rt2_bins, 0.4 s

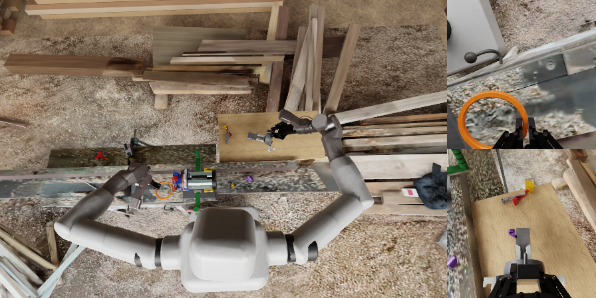R 518 -258 217, 19 68 -71, 96 -29 -3, 26. L 287 357 56, -12 -5 -99, 29 95 -8, 8. Camera 55 -8 1349, 32 0 -95, -3 -100 -1

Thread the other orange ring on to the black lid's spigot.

0 74 166 157 179 149 141 255 108 130 200 66 86 113 255
